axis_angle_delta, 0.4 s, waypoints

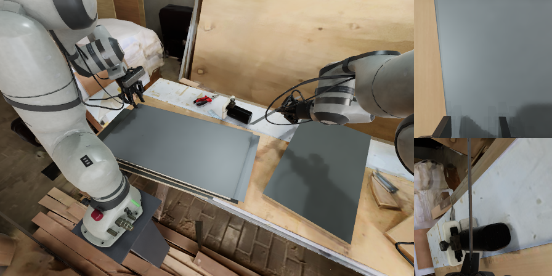R 614 -8 168, 38 72 -58, -28 -51 -81, 2. L 412 633 128, 2 -27 -96, -100 5 -3, 48. Camera -123 -5 744, 59 28 -76, 43 -90 0

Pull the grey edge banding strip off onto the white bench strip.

right position: 8.0 0.7 -3.4; rotation: -0.57 0.20 -0.80 7.5; gripper: 0.0
left position: 0.6 1.1 0.1; rotation: 0.46 -0.01 -0.89 10.6; gripper: 7.5
